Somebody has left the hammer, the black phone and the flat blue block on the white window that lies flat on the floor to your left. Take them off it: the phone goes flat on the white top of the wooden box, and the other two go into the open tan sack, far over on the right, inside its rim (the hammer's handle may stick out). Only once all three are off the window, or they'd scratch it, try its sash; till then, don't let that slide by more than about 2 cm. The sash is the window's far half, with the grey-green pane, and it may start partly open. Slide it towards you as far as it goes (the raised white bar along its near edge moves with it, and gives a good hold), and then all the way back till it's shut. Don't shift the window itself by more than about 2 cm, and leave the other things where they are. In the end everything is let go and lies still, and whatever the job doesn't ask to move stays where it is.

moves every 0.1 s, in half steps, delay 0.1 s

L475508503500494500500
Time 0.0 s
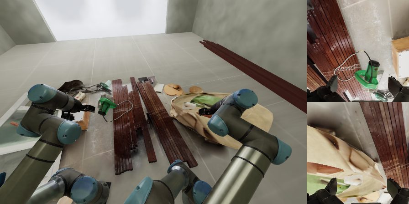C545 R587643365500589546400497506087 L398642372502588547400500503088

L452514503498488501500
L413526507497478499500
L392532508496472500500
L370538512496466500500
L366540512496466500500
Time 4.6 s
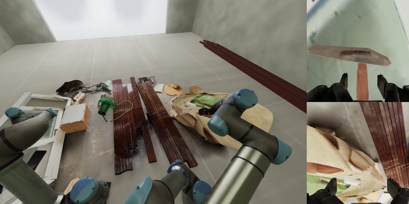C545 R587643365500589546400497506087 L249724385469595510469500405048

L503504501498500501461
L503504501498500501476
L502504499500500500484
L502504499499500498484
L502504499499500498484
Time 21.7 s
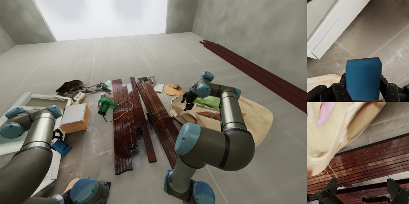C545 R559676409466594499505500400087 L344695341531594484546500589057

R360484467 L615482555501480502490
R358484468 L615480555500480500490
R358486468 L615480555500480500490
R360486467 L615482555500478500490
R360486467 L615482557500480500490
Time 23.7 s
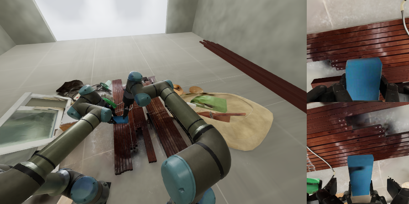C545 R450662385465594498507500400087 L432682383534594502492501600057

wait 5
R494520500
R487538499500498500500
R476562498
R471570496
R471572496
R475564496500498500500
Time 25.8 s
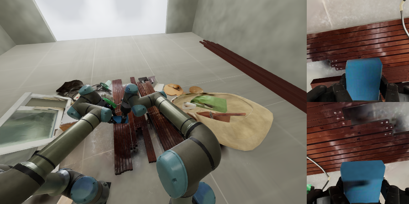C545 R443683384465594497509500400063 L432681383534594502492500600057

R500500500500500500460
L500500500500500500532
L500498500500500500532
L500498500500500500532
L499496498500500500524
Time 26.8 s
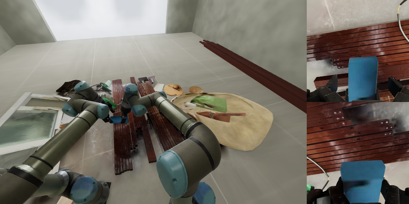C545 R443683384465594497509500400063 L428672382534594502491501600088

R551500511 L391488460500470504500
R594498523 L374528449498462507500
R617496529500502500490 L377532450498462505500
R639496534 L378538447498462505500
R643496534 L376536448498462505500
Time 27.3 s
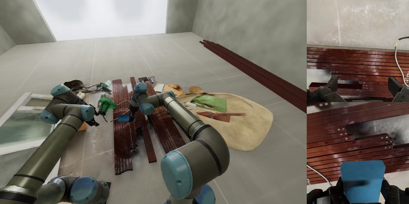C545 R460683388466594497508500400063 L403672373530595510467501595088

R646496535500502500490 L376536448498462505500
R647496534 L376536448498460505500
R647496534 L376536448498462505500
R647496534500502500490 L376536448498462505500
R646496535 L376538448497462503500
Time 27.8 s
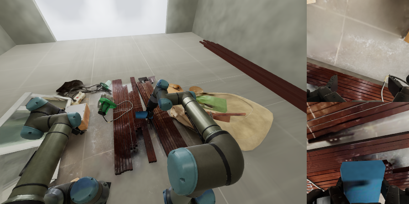C545 R490683395466594497507500400063 L378679362523596516443500582088

R646496535 L377538446495462504500
R646498535500502500490 L377538446494462502500
R648496536 L377538446495462504500
R648496536502504499490 L375538446496460501500
R646498537 L377538446495462504500
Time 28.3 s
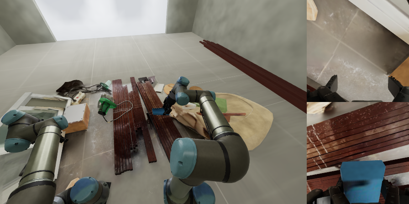C545 R526682404466594498505499400063 L347687349514597519419501559088

R645502540 L377536446494462502500
R645506544 L378536447494462502500
R644512549500502500490 L376536448494460502500
R641516552 L376536448494462502500
R639520557 L375536446494462502500
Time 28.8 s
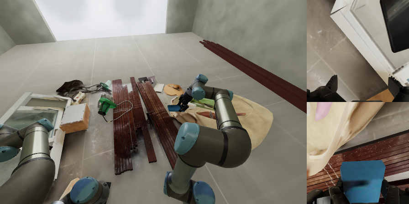C545 R559684414466594499504500400063 L319696337507598518405501532088

R638524561500502500490 L377538446496462501500
R633530565 L387548450496466501500
R632534568500504500490 L398558455496470500500
R621536568 L420570464496480500500
R614536566 L436576471497486499500
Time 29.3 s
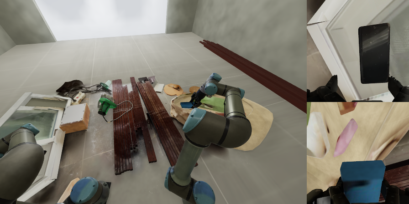C545 R589690428466594499502500400063 L294706327502599516400501506088

R588530552 L461570481498494501500
R571524542 L473564485
R536512521 L488536492
R516506509 L494518496
hold
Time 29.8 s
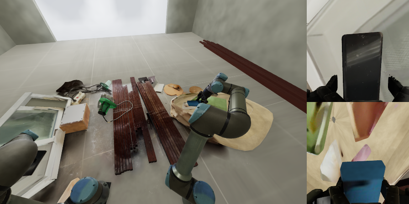C545 R606696438466594499501500400063 L286719323501599515400501501088

hold
R515520501 L500518500
R527540503 L500534500
R546574502 L502542499
R555592503500502500490 L502536499
R549606501 L502528499
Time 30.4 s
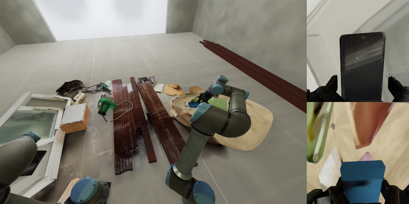C545 R611704439466594500501500400063 L286724323501599515400501501088

R537604501 L500524500
R517590500 L500522500
R509576501 L500522500
R502556499 L502514499
R501544497 L502506499
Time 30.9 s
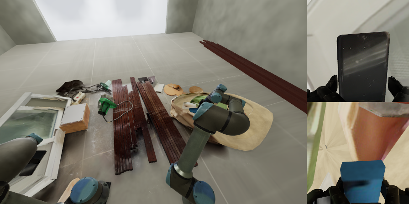C545 R617724439466594500501500400063 L286729323501599515400501501088

R501524497
R502512499
R500504500500500500521
R500504500500500500521
R500502500500500500521
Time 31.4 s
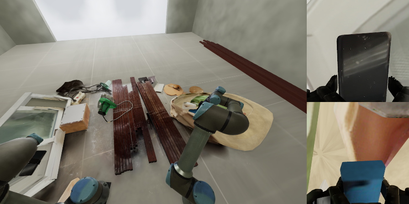C545 R617729439466594500501500400065 L286729323501599515400501501088

R500502500500500500516
hold
hold
hold
hold
L500500500500500500460
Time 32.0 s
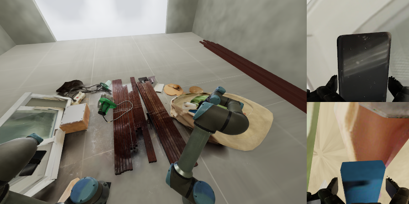C545 R617729439466594500501500400084 L286729323501599515400501501088

L500500500500500500460
L500500500500500500460
L500500500500500500460
L500500500500500500460
L500500500500500500460
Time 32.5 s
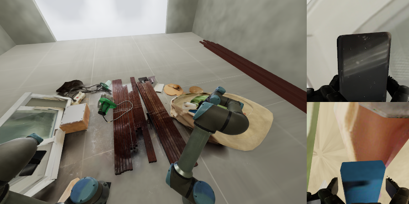C545 R617729439466594500501500400084 L286729323501599515400501501081

R500476500 L500472500
R500454500 L500446500
R496414500 L499400503
R490392502 L499376503
R468376499 L508374540501498502490
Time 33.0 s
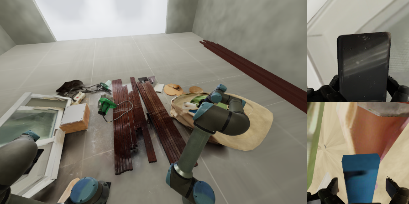C545 R616720438465594500501500400084 L287718323502599515400501501081

R448376498 L520394576
R437382496 L534442620500496500490
R440390499 L538474635500494500490
R452414499 L542500647500494500490
R463432499 L540498647500494500490
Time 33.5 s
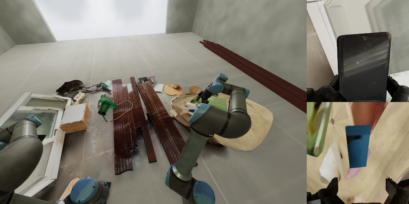C545 R606697438466594500501500400084 L292701341501599515400501499081

R480462499 L540498647
R490480502 L540500647500494500490
R498494501 L542502647
R498494501 L542500647501494502490
R500494500 L542498647501496502490
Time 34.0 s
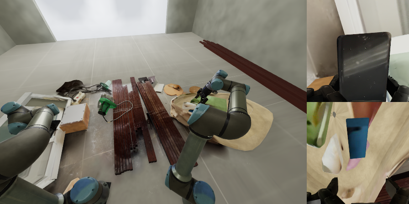C545 R602689437466594500501500400084 L302701375500599514400501494081

L542500647498494501490
L543500648498494501490
L543502648
L537504633500496500490
L533510618
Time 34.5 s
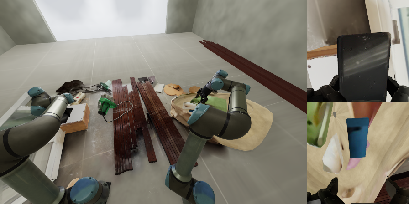C545 R602688438466594500501500400084 L312701408499599514400500490081

L525522585500496500490
L519532563
L507524529
L501510515
hold
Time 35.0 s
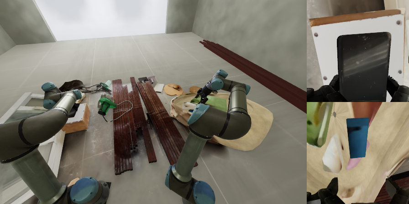C545 R602688437466594500501500400084 L317706427499599513401500488081

hold
L499516503
L499534503
L500540500
L499534498
L499524498
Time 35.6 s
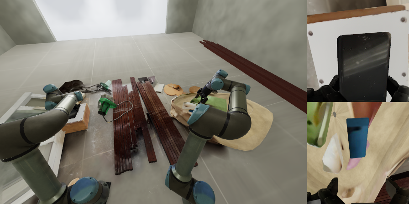C545 R602688437466594500501500400084 L317710428499599514401500488081

L499522498
L499512498
L501506497
L500502500
hold
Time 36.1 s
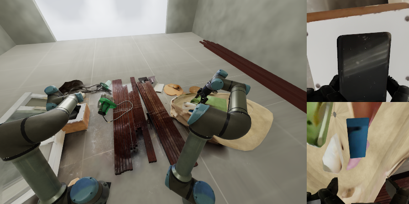C545 R602688437466594500501500400084 L317713428499599514401500488081

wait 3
L502500499500500500514
L502500499500500500507
L500498500500500500507
L500496500
L500470500
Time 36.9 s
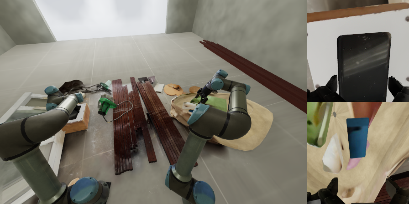C545 R602688437466594500501500400084 L317714428499599514401500488088

L499446498
L480424475498482501500
L461422448497464499500
L438448419496444500500
L430474409495438498500
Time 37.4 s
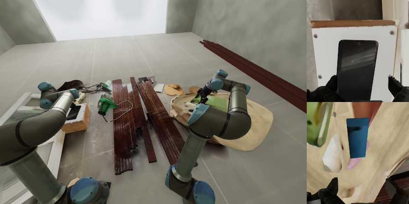C545 R602688437466594500501500400084 L313701422497599512403500474088

L425496402495432498500
L426494400497432497500
L426496400497430497500
L426496400496430495500
L427496401496430495500
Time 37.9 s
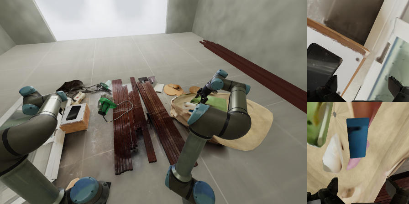C545 R602688437466594500501500400084 L298699402494600507426500433088

L427494401496432495500
L427494401496432495500
L425494402498432494500
L425498402498432494500
L425498402500432494500
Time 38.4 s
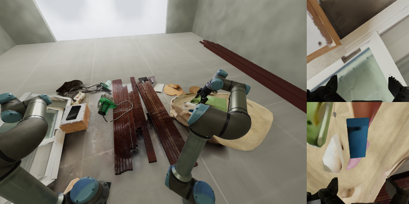C545 R602688437466594500501500400084 L279698377496600501478500403088

L430504404500434494500
L431508408500438496500
L451528433501458497500
L467544457501478497500
L487536483499494498500
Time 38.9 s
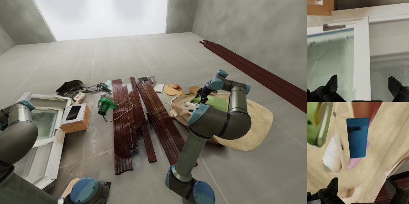C545 R602688437466594500501500400084 L265699359499600500521500402088

L493518492
hold
hold
hold
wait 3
L501522502500500500483
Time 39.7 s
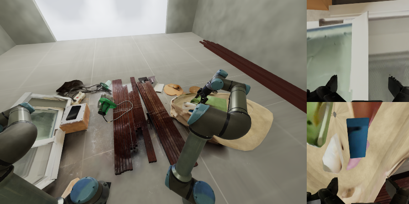C545 R602688437466594500501500400084 L264703357500600500524500403088

L501544502500500500483
L499570503500500500483
L499580503
L499576503
L503564501
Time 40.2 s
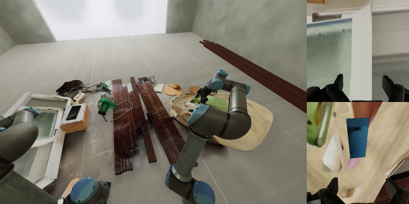C545 R602688437466594500501500400084 L263714357500600500524500403071

L503546501
L502536499
L500520500
L500510500
L500504500500500500478
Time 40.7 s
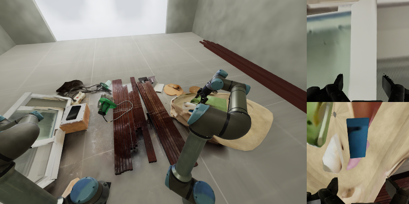C545 R602688437466594500501500400084 L263724357500600500524500403071

L500504500500500500478
L502502499500500500479
L502502499500500500494
hold
hold
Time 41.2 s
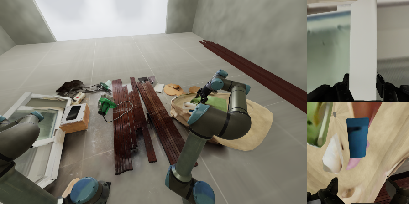C545 R602688437466594500501500400084 L263725357500600500524500403049

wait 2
L502498495
L503498490
L504498483
L504500477
L508500465
L510500458
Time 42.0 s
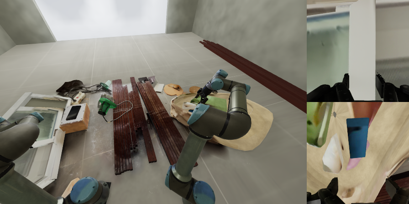C545 R602688437466594500501500400084 L265725355500600500524500403049

L517500442
L520500433
L529500406
L534500387
L541500369
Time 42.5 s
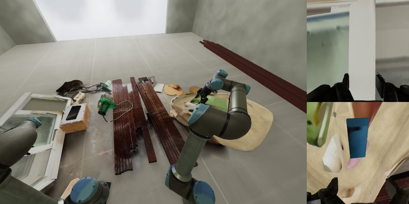C545 R602688437466594500501500400084 L269725340500600500524500403049

L541500369
L539500370
L538500373
L532500396
L524500416
